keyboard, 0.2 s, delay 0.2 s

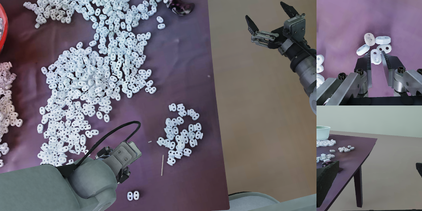R 271 809 484, -39 24 89, 92 -1 40, 100. L -102 939 114, 5 96 27, 65 18 -74, 15. Camera 965, 0 96 27, 100 0 0

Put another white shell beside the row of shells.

L> r2 s26 i2 q9 l4 x15
